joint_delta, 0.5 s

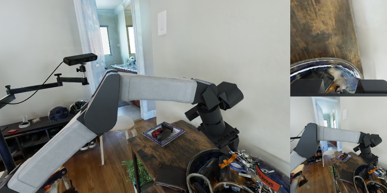R joints -12 145 133 -51 -7 -86, 582 -143 75, 48 3 -88, 85 -25 45, 14. Camera 194 -357 410, 41 86 -31, 89 -45 -8

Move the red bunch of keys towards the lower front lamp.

R504502497512502486486
